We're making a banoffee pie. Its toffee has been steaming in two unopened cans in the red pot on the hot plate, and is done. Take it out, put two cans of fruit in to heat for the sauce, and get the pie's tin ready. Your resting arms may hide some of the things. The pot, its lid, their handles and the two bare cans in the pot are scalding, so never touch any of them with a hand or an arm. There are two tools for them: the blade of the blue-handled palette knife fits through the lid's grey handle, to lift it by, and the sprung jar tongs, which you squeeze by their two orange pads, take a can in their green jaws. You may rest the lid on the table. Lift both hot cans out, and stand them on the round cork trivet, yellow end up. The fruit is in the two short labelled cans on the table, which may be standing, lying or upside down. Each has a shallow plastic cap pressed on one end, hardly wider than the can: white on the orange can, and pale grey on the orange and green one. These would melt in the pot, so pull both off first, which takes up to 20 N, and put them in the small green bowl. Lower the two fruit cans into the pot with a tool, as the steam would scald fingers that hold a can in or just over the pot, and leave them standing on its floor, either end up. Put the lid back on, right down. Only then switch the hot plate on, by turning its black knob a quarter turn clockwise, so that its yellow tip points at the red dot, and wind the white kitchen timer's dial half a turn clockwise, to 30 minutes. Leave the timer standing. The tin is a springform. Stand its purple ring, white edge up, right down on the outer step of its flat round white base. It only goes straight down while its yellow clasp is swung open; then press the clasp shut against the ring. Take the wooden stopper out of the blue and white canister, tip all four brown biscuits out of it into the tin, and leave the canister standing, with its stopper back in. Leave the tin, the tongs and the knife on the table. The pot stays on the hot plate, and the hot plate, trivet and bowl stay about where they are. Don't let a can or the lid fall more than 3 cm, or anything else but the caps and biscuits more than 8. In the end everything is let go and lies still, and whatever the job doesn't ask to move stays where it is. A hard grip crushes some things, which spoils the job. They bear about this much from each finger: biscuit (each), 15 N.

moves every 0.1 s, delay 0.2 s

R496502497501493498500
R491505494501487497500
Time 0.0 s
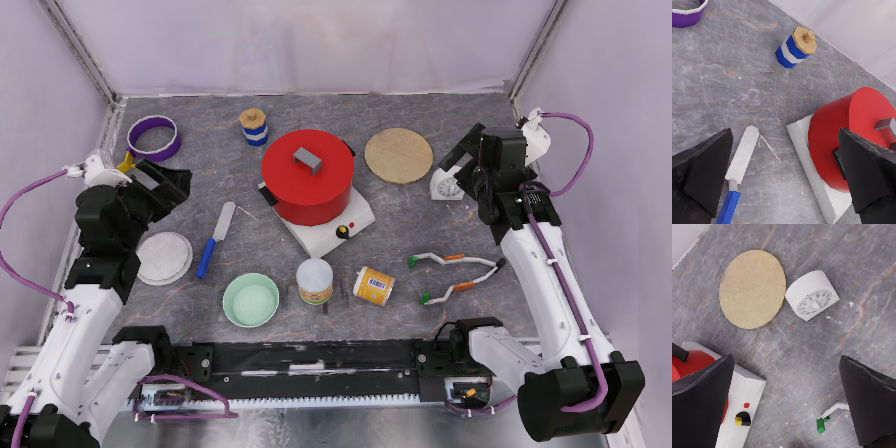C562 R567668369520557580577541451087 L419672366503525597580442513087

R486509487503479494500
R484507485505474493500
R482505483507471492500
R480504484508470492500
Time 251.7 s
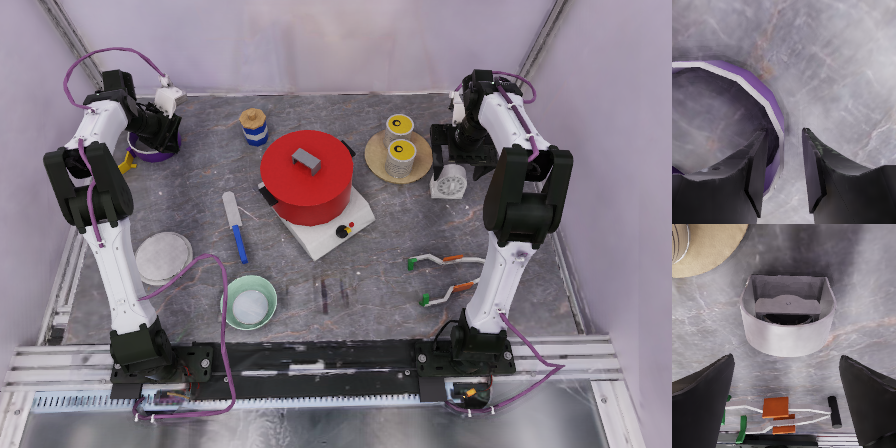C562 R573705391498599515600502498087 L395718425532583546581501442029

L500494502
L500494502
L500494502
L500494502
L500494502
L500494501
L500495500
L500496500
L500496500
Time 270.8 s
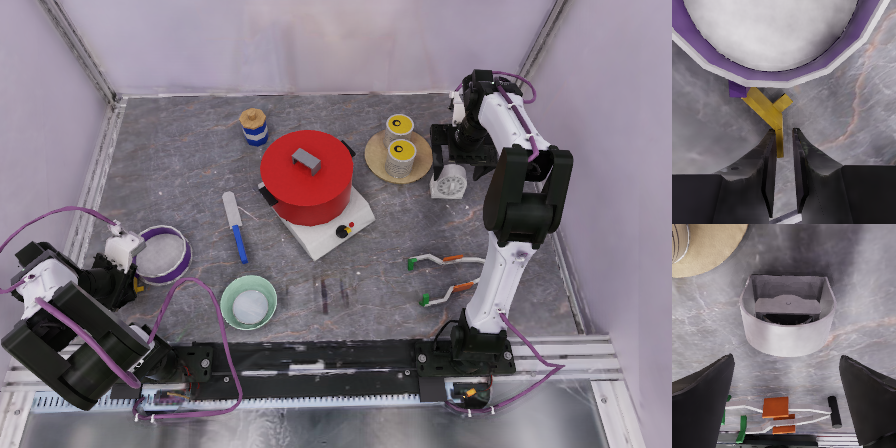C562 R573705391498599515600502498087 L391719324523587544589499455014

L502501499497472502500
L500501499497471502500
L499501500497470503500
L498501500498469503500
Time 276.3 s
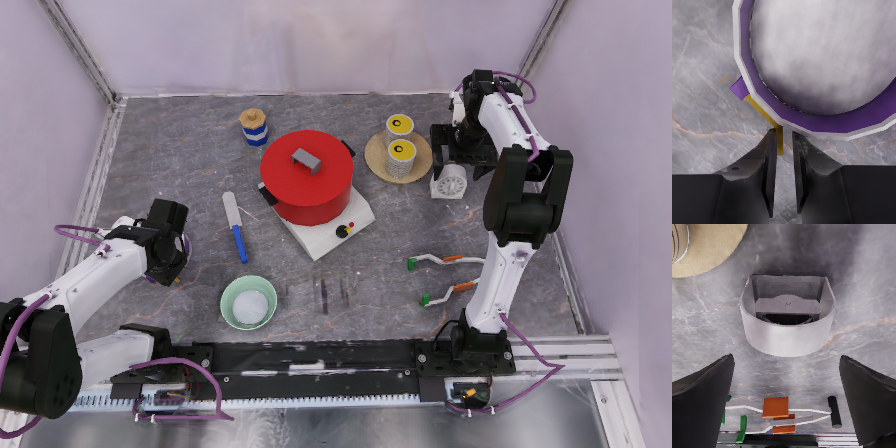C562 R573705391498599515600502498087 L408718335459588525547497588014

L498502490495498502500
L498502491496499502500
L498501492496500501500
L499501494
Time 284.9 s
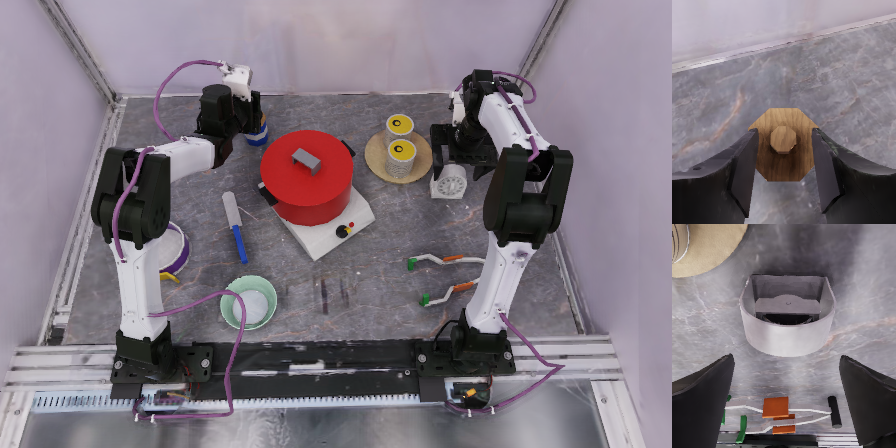C562 R573705391498599515600502498087 L448699439521534592597500478045

hold
L499501500499500501460
L499501500499500501460
L500501500499500501467
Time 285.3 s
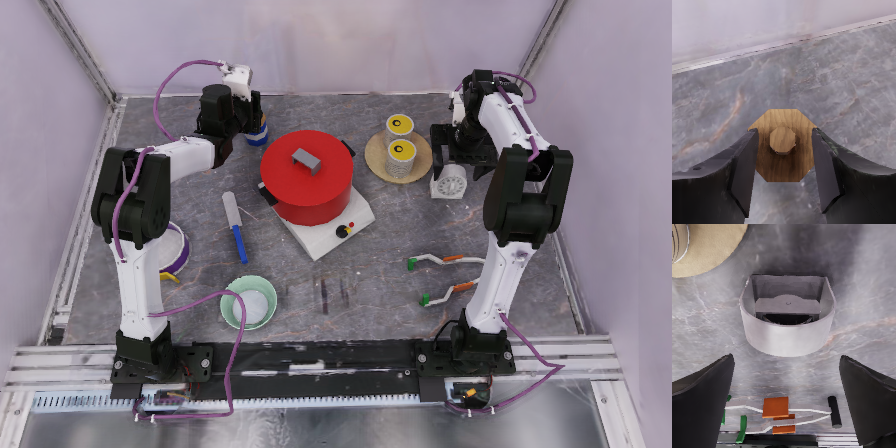C562 R573705391498599515600502498087 L448699439521534592597500478039

L500501500499500500481
L499501500499500500481
L500501500499500500481
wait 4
L499496500500500500490
L499491499
L499486498
L499480497
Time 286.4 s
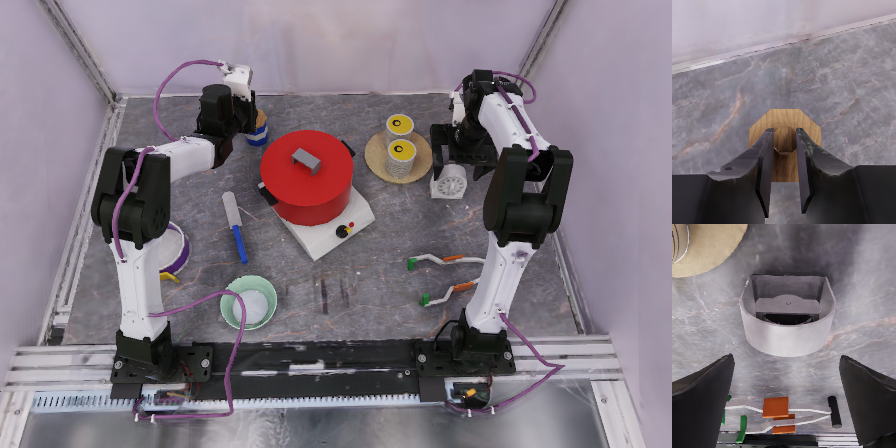C562 R573705391498599515600502498087 L448699439521534592597501477019

L499467498
L499454499
L499455499
L499456499503500499490
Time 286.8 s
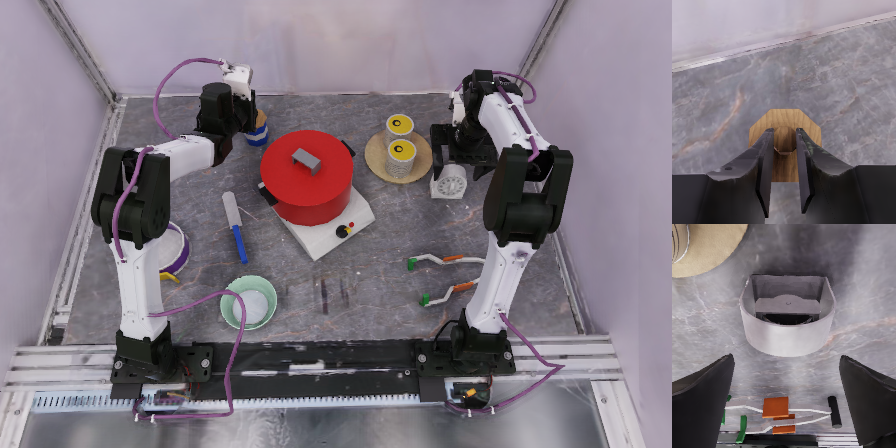C562 R573705391498599515600502498087 L448699439521537590597501477019

L500459500506500499490
L500462501506500499490
L500462502507500498490
L500461503508499498490
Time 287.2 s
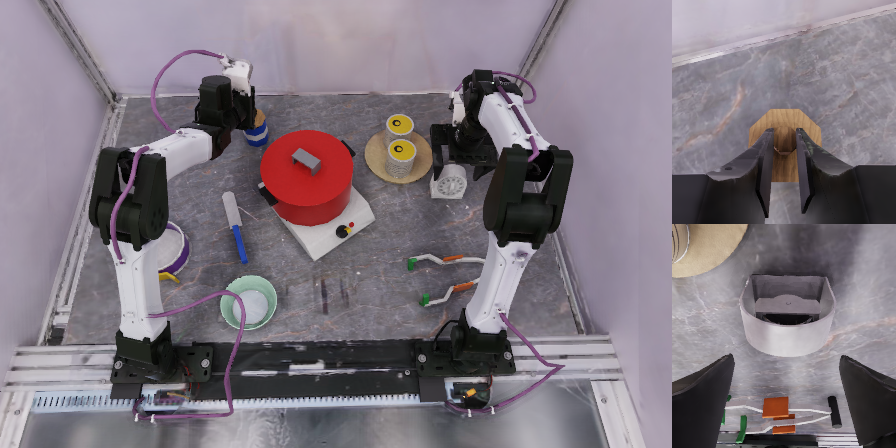C562 R573705391498599515600502498087 L448697438521541589597501477019

L501462503508499498490
L501469503507499498490
L501482503505499499490
L500497502
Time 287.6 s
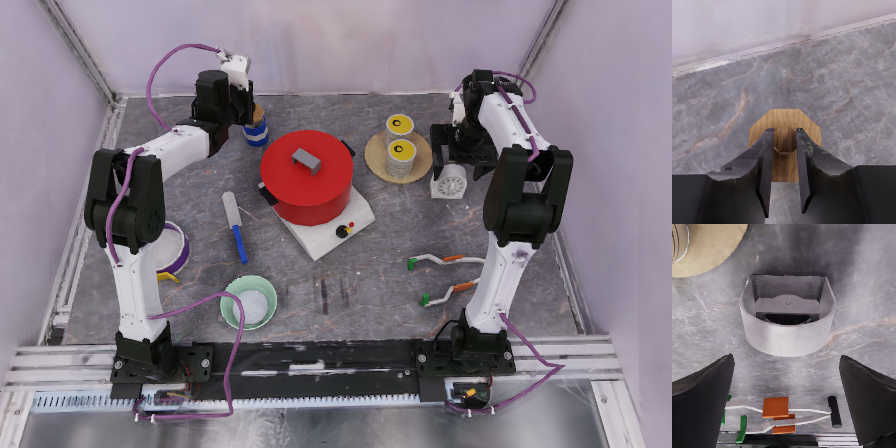C562 R573705391498599515600502498087 L448690438521538590597501477019

L500507501
L500509501
L500508501
L499509501
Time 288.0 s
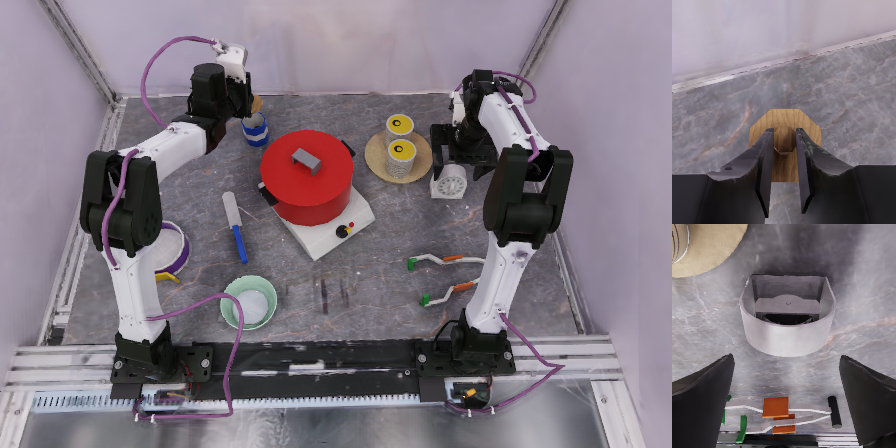C562 R573705391498599515600502498087 L448685439521534592597501477019

L499510500
L499511500
L499512499
L499512499
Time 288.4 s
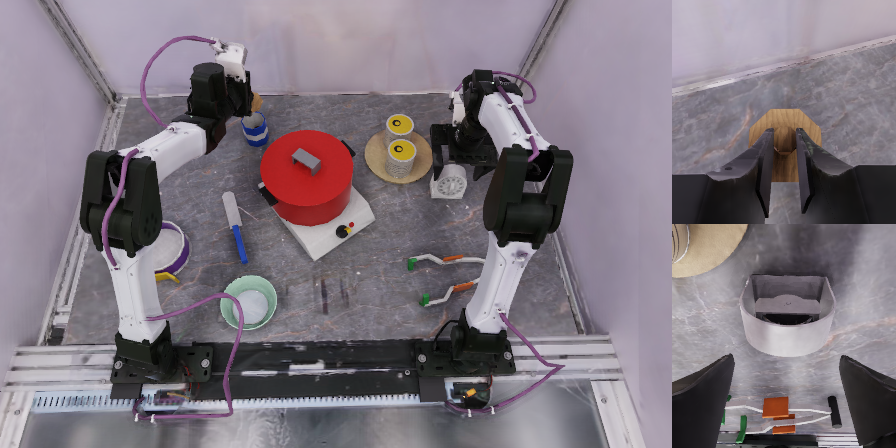C562 R573705391498599515600502498087 L447685439521532592597501478019

L500512499
L500511498
L500508498
L500504498
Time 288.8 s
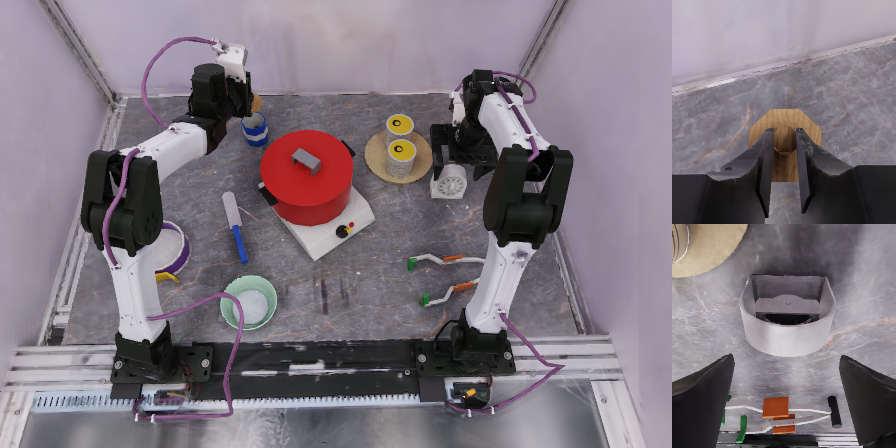C562 R573705391498599515600502498087 L447686439521533592597501478019

hold
hold
hold
L492502504499504500490
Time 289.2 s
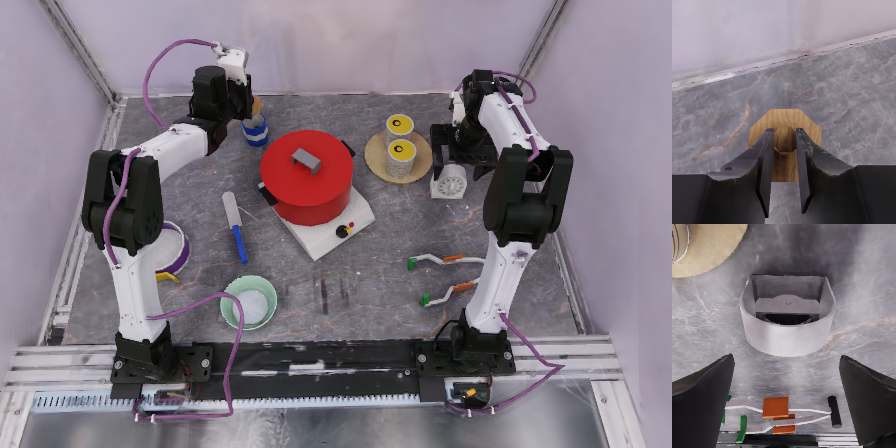C562 R573705391498599515600502498087 L447687439521534592597501478019

L485504509499507500490
L473508516499511500490
L461510523500514500490
L458509527501516500490
L461508526502518500490
L468512524502519500490
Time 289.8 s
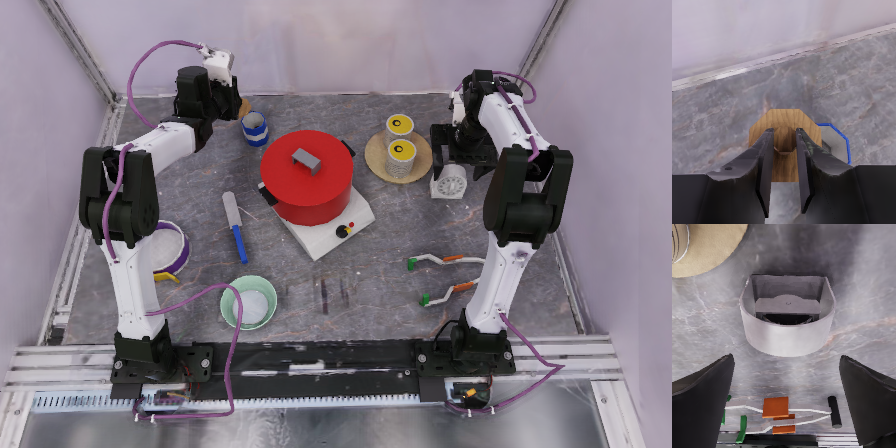C562 R573705391498599515600502498087 L436693443524536590597499474019

L472518521502519500490
L476524519502518500490
L478528517502516501490
L488528512502513501490
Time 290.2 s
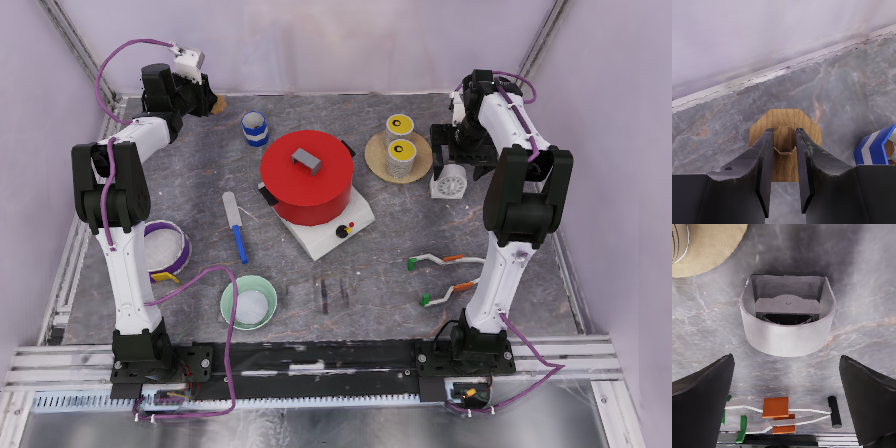C562 R573705391498599515600502498087 L419700452533535588594499466019

L496527507502510500490
L505516503502508500490
L510504503504507500490
L509499503504506500490
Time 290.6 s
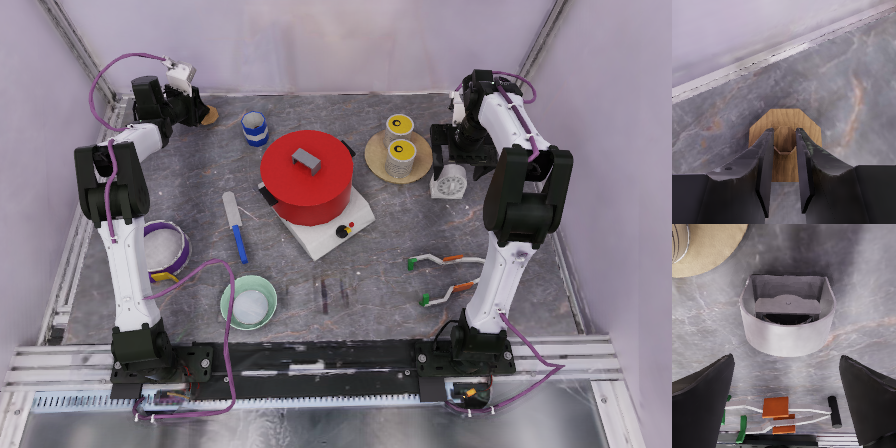C562 R573705391498599515600502498087 L412714454538537585591498460019

L508501502503505500490
L508500502502505500490
L508500501501505500490
L508500500501505500490
